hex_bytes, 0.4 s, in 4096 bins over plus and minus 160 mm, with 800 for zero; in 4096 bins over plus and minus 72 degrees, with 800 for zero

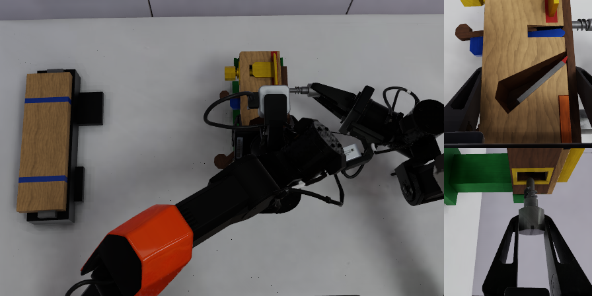R 162 791 354, -86 0 50, 0 -100 0, 22. L 71 769 292, -1 65 76, 100 1 1, 80. Camera 913, 0 95 30, 100 0 0

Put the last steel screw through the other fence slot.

86B7E789A802803803FFF800800800800800800949
